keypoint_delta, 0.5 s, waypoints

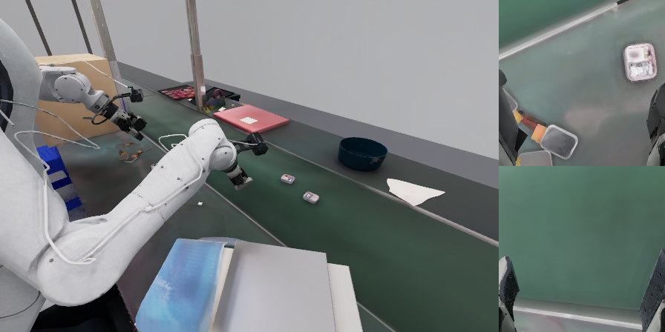R -32 424 630, 23 74 63, 49 47 -74, 90. L -409 359 813, 63 74 21, 33 -1 -95, 90. Camera 484, 0 53 85, 100 -1 0

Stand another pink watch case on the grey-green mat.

R566498543505542474530495457 L500500500501500496499500504
